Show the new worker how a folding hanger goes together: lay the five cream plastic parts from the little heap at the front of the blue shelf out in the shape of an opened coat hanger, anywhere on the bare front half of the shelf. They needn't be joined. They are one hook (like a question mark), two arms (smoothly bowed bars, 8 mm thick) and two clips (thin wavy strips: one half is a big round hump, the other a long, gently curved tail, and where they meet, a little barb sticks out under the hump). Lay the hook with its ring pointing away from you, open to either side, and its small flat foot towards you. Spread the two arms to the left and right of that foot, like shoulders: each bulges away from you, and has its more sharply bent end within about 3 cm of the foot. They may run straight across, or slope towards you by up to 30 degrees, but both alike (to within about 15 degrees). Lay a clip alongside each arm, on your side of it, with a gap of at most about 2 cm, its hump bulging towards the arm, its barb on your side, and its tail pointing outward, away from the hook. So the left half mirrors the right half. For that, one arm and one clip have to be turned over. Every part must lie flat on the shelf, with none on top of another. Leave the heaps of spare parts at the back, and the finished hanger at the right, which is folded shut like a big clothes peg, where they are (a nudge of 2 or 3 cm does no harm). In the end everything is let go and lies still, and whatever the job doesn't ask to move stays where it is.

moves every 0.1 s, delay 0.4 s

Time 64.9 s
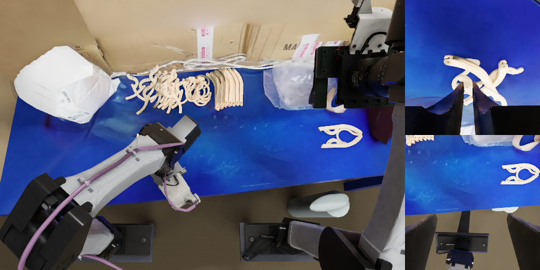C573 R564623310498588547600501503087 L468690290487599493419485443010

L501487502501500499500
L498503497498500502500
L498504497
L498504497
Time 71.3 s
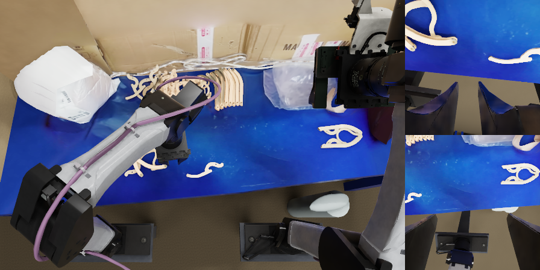C573 R564623310498588547600501503087 L478681290491600500594509533024

L460516504507471505500
L475522500501486503500
L488524495497494501500
L495516496498498501500
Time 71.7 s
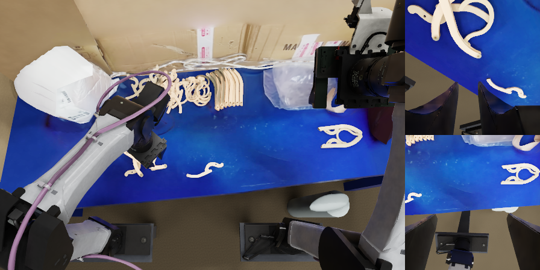C573 R564623310498588547600501503087 L465682290489599500555506583024

L496509495
L496501498
L496500500
L496500500
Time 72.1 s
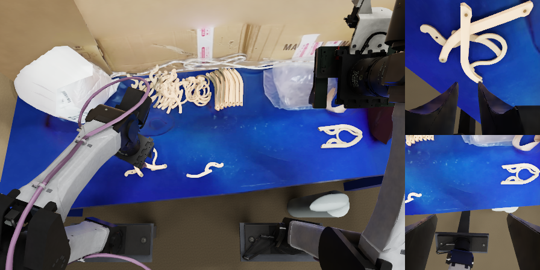C573 R564623310498588547600501503087 L461690290488599498545507589024

L496500500
L496500500
L496500500
L496500500
L496499500
L497499501
L497498501
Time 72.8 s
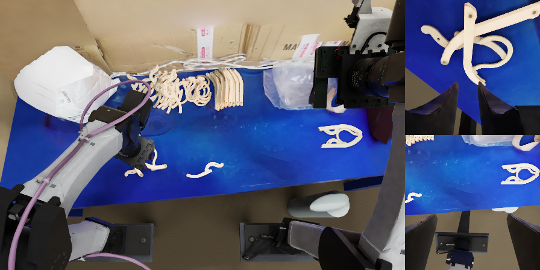C573 R564623310498588547600501503087 L461690290489599497544508589024

L498498501
L493504502501501503500
L488509504501501506500
L487514502500501506500
L488517500499502505500
L495515497498502502500
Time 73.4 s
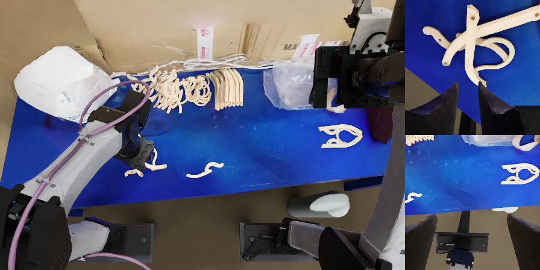C573 R564623310498588547600501503087 L460691290489599497544508590024

L500513496497502499500
L501509496497502498500
L501507496498502498500
L501504497498503499500
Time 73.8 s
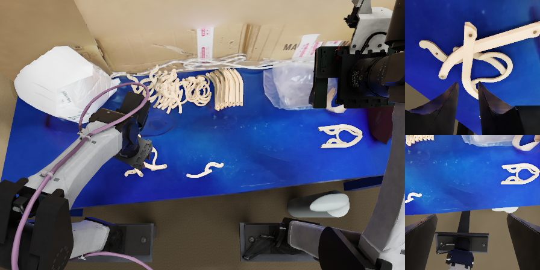C573 R564623310498588547600501503087 L458696291486599498542508590024

L501502497498503499500
L501501498
L501501498
hold
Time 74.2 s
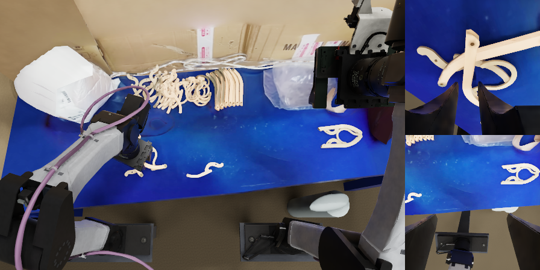C573 R564623310498588547600501503087 L458698291487599497542508590024

hold
hold
hold
hold
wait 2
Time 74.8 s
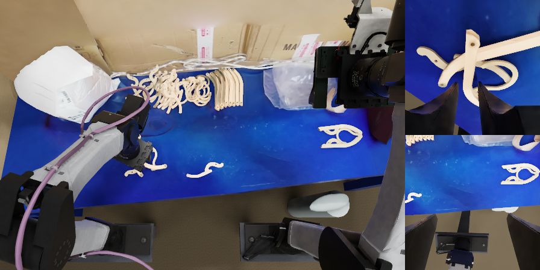C573 R564623310498588547600501503087 L458698290487599497543509590024

hold
hold
L500500501500500500494
L500499501501500500494
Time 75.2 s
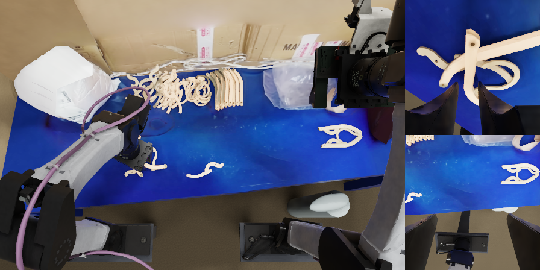C573 R564623310498588547600501503087 L458698290487599496544509589024

L500499501501499500488
L500499501501499500490
L500499501501499500492
L500499501501499500495
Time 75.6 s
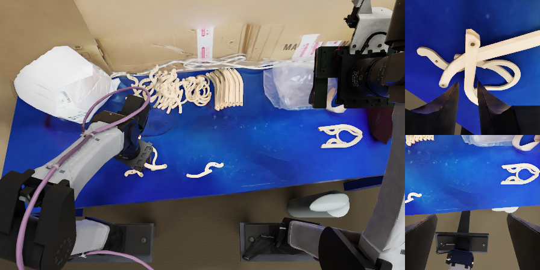C573 R564623310498588547600501503087 L458698290487599496545510589019

L500499501501500500495
L500499501501500500495
L502487507504500499504
L503474514507500499500
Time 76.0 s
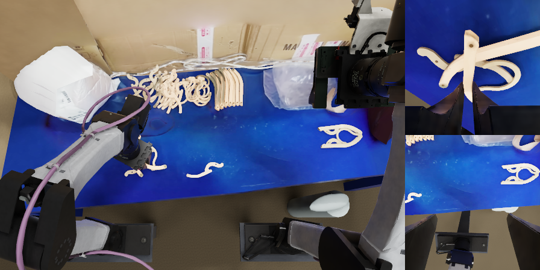C573 R564623310498588547600501503087 L458698290487599496545510589009

L504464515508500498500
L503460514508500498500
L502458508506500499500
L501457506505499499500
L502462508505500499500
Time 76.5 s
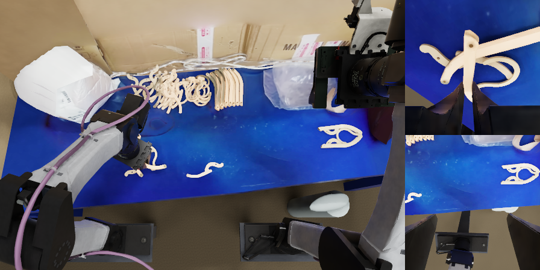C573 R564623310498588547600501503087 L458694291488599498545507589009

L502470508505500499500
L501490502501500500500
L499506496497500501500
L499507496497500501500
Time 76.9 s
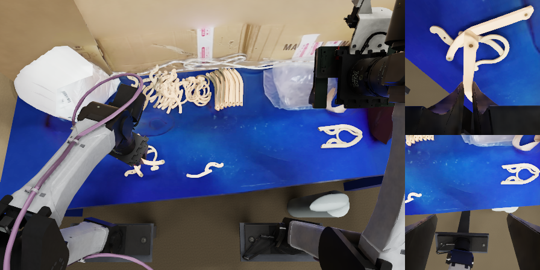C573 R564623310498588547600501503087 L458682291488599499545506589009

L499506495496500501500
L499503497
L500502498
hold
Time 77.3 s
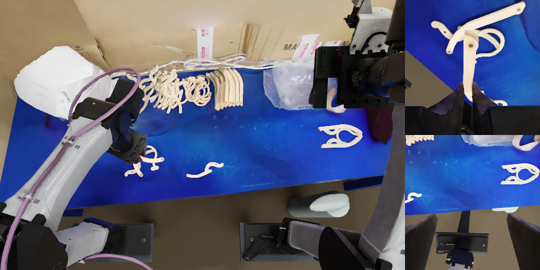C573 R564623310498588547600501503087 L458681291488599498545507589009

hold
R492498495503501501460 L506481504504500499500
R484496491507501503460 L513461510509500498500
R464505491509504517465 L515443514515497489500
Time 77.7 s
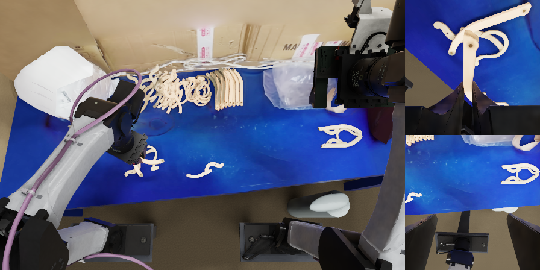C573 R564623310498588547600501503087 L458682291488599497544508589009

R448512492510507530486 L516433516520494480500
R444519493505512545493 L520444508520493466500
R445522494500514556500 L525456505520494456500
R447519494493512563500 L536464504520501449500
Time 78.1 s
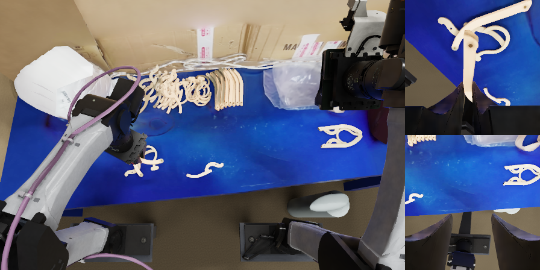C573 R561625310496586551600503503042 L460674292490600501544504590009

R447514492488509566500 L545467503520507445500
R445515495479504567500 L554474508518514442500
R446518495472499568500 L558480509514518440500
R444517492465493564500 L563482504512526444500
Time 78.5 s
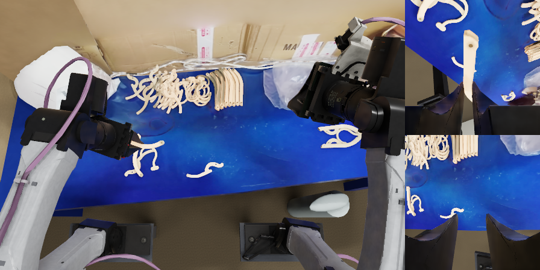C573 R547635310467573560588547491034 L463660296526593525527468591009

R442515486459487561500 L565482497509530448500
R440508485459483552500 L560480492505528460500
R440506483459480544500 L553483488496525470500
R447506489465486530500 L537490493492515482500
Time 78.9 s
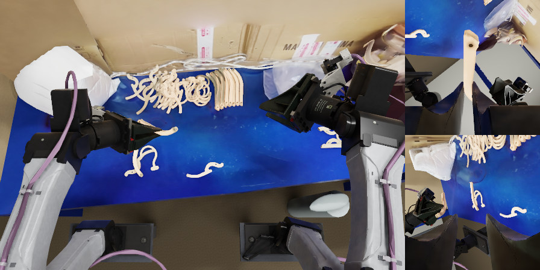C573 R533647313429550551543587474034 L478657305573557538512435575009

R453508494470492518500 L526496499490506491500
R465504496474496510500 L512497497492503495500
R474504497478499506500 L503496496495503496500
R486503499484501503500 L501497496497503497500
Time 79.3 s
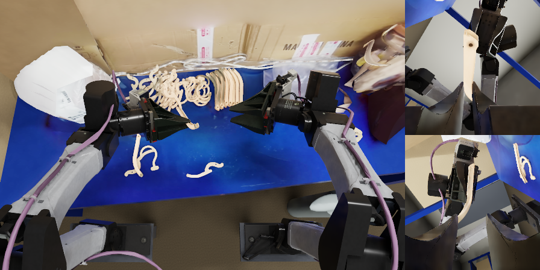C573 R514655313406523526510589456034 L495653308594524522505422563009

R493502499489501501500 L503497494498504497500
R497503500492501500500 L502497495499503498500
R498503499496500500500 L502498495499503498500
R498503499497500500500 L502498495499503498500
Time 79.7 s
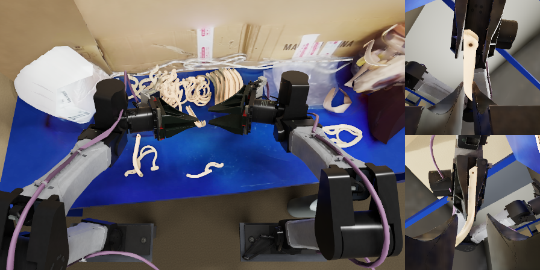C573 R504656313403518519504582443034 L497653308595523520504426567009

R498503498 L502498495499503498500
R498503498 L502498496499503499500
R498503498 L502498496
R498502498 L502498496
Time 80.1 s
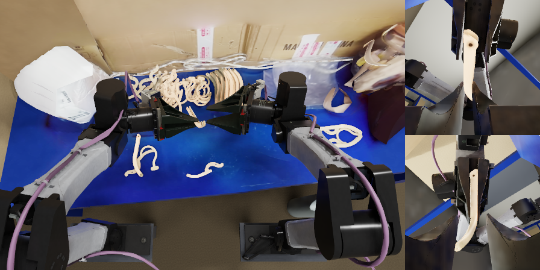C573 R504656313404518520503580440034 L498653307596522519504426567009

R498502498 L502497497
R498502498 L502497497
R498502498 L502497497
R498502498 L502497497
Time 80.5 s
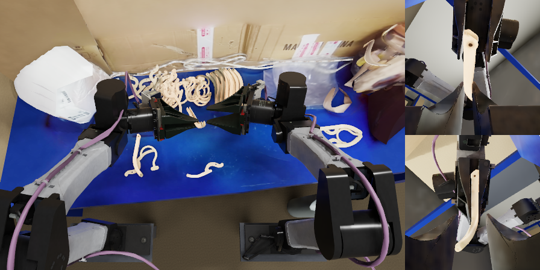C573 R504656313404518520502579439034 L498653307596522519504427568009

R492503499498498500500 L502497497
R486504500 L502497497
R482504502499498501500 L502497498
R481504503498499502500 L502497499
R484505503496500501500 L502498500
R486505502494501500500 L502498500
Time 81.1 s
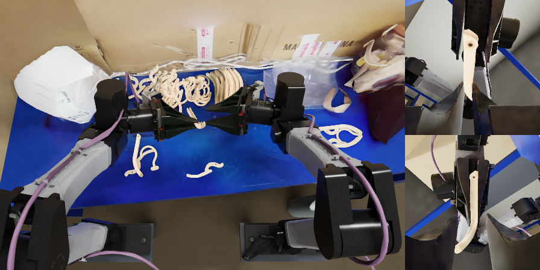C573 R502657313403518518504579439034 L498653307596522517504427568009

R491503503496501500500 L501498500
R493502503 L501497500
R496502503 L501498500
R498501503 L501497500
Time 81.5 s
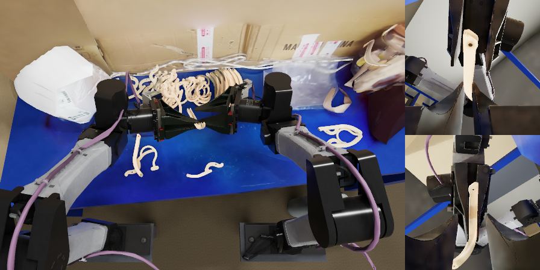C573 R496658313403517516504579439034 L498653306596522517504427569009

R499500502 L501497500
R499500502 L501497500
R499500502 L501497500
L501497500
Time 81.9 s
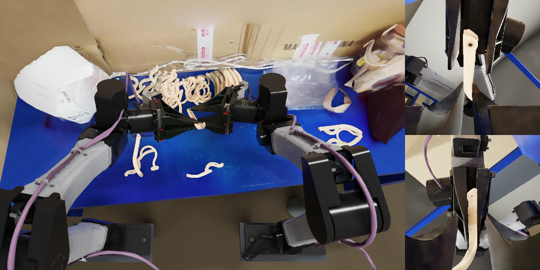C573 R495658314403517516503577437034 L498653306596522517504428569009

L501497501
L501497501
L501497501
L501498501
L500498501
L500498501
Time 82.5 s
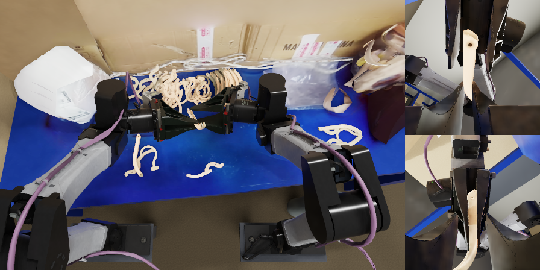C573 R495658314403517516503577437034 L498653306596522517504427569009

L500498501
R500498501501500500466 L501498501
R500499501500500500466 L500498501
R500498501501500500485 L500498501
R500498501501500500493
R500498501501500500493
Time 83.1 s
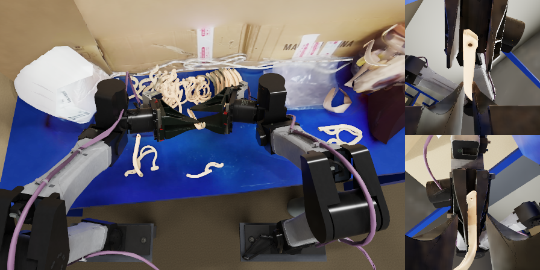C573 R494659314403517516503577437016 L498653306596522517504427569009

R500498501501500500493
R500498501
R500498501
R500498501
R500498501
R500498501
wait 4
L500500500501500500524
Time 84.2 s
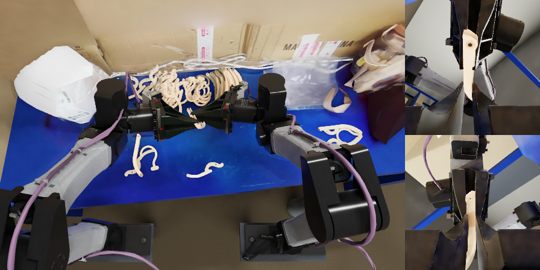C573 R494658314403517516503577437008 L498652307596521517504427568009

L500500500501500500524
L500500500500500500516
hold
hold
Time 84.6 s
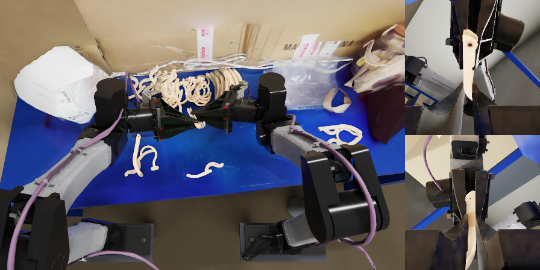C573 R494658314403517516503578437008 L498652307596521517504427568017

hold
L491487499504500499500
L482473499508500499500
R513492495503499501493 L463475493514496508494
R525483491506498502493 L447483489520491518494
R521487486524495496493 L445494483532493533489
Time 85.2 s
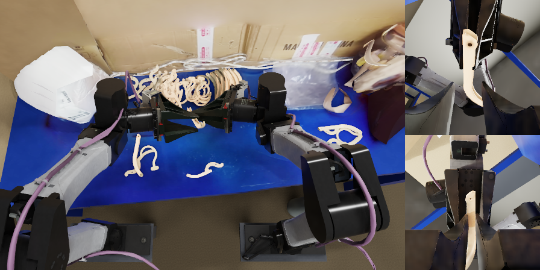C573 R494658314403517516503578437008 L498652306596522516505427568032

R510495482541491489493 L449502483542498547492
R499507479556484483493 L457512485544508558495
R495513481566480480493 L459521488540515564500
R492516482571474479493 L457534495527523566500
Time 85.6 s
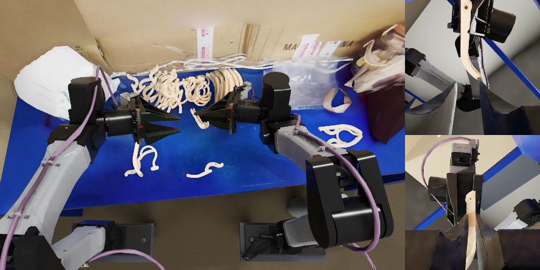C573 R499657312403519516505578437008 L483645302591533524508428569024

R492518486571470479493 L455543498516527567500
R493524491567465479493 L451544501509533565500
R494530493562461479493 L447542500504537563500
R495530494560457481493 L444538500500540558500
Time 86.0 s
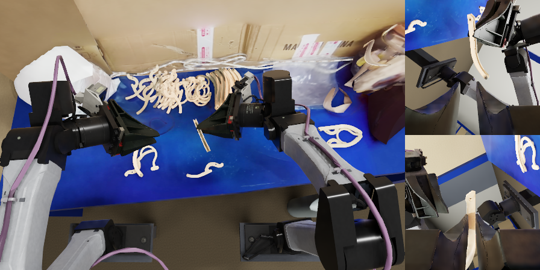C573 R497660303406534509532593480008 L473645295568565534555424535019

R495530496557454482493 L443535500497542553500
R496530496553451484493 L441536494492536543500
R496528498550448486493 L441536488488530536500
R497529499545446489493 L451530489491520526500
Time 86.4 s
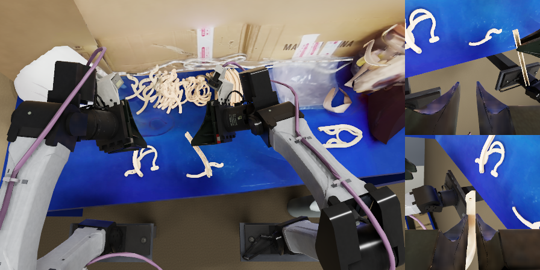C573 R494665297415553499546575547008 L462656294531593519595468501019

R497530499541445490493 L461525490493513518500
R497531500535447492493 L477516493496508509500
R497531500530449494493 L488511493496504503500
R500540498522459495493 L493509492496502502500
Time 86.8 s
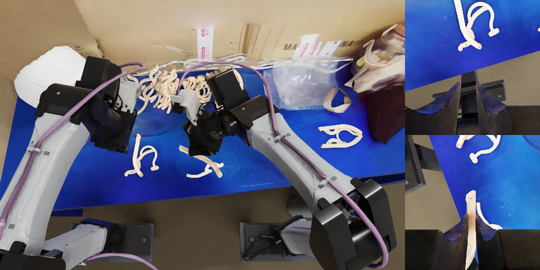C573 R491672292431571486518535592008 L449666293502600508595500469019

R504548495515467496493 L494508493496500502500
R506549493507480496493 L494508493496499502500
R509547491501490495493 L494508493496498502500
R507536492498496496493 L494508493496498502500
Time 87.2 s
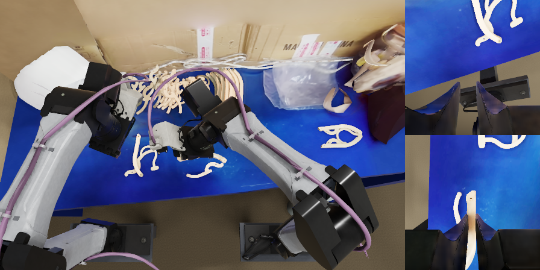C573 R490681291447582478469505595008 L446668293498600507592504462019

R506528491497499497493 L494508493496498502500
R506520491496500498493 L494508493496498502500
R506516490496500497493 L494508493496498502500
R505513490496500497493 L495507494497499502500
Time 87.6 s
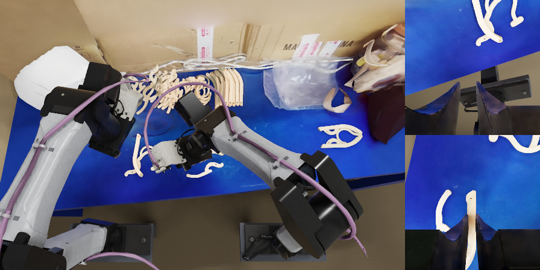C573 R490692291453585478454498589008 L445668293498600507592504461019

R505513490496500498493 L496505496
R505513491496500498493 L497502498
R505512491495500498493 L498501499
R505512491495500498493 L498501500
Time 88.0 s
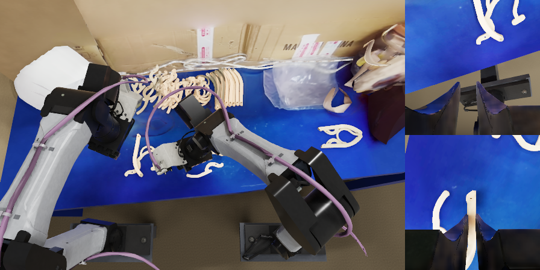C573 R490694291453585478454497589008 L445669291498600504593504462019

R505512491495500498493 L498501500
R505511491495500498493 L498501500
R505511491495500498493 L498501500
R505511491495501498493 L498501500
R505511491495501498493 L498501500
R505511491495501498493 L498501500
R505511491495501498493 L498501500
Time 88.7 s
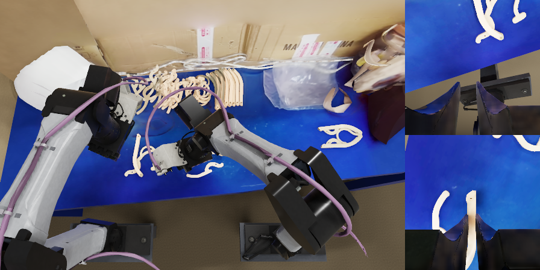C573 R490694291453585478453497588008 L445670291497600504593504462019

R505511491495501498493
R505511491495501498493
R504510492496501498493
R502506494497500499493
R500502497
R499501497
R499501497
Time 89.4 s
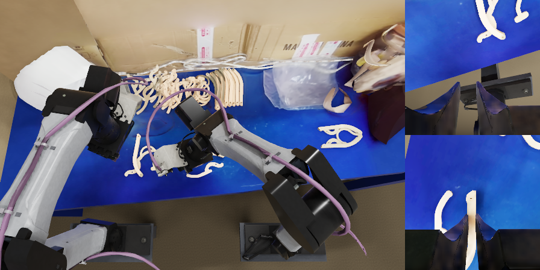C573 R492697290455586476453500588008 L444670291497600503593504462019

R499501497
R499501497
R499501497
R499501498
R500500498
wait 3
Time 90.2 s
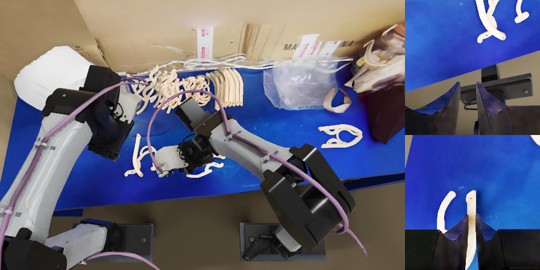C573 R492697289455586475453501588008 L444670291497600504593504462019

R500500499500501500514
R500500499500501500511
R499499500500501500508
R499498500
R499498501
R498498501
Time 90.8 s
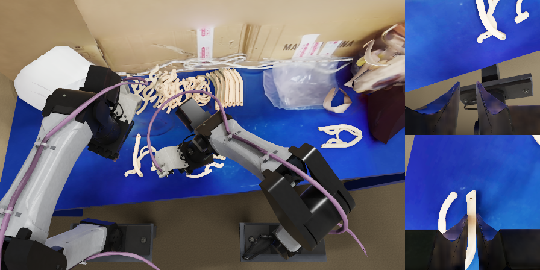C573 R492698289455585474453502588019 L444670291497600504593505462019

R492472508504500504500
R485446516508500508500
R494424521510504509540
R505411524510509509540
R531419521508518505540 L506503501500500502500
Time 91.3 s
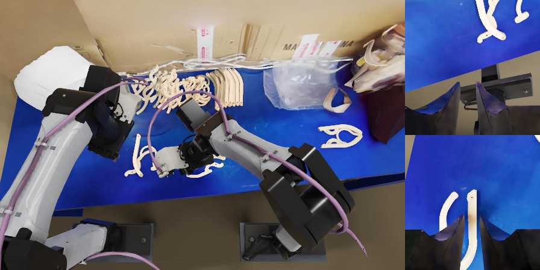C573 R492697288455586474453503588019 L444670291497600504593505462019

R549431523507526503530 L511506503501499504500
R564453515502535499522 L528516507501499504500
R571469509499540496507 L543523509501498503500
R570464514501545497500 L551531509500497502500
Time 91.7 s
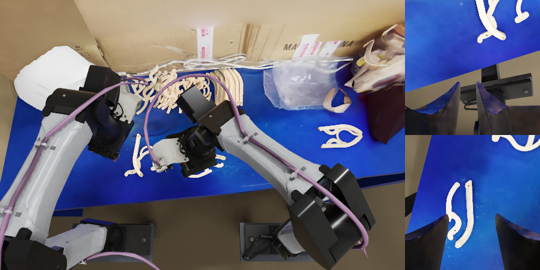C573 R495676291450585480459497591065 L444670291496600504593505462019

R567454520504548498500 L551535507500495501500
R563451522506551498500 L536536504499494501500
R564452520505553498500 L523535500499494501500
R566457514502554499500 L510526498498495499500
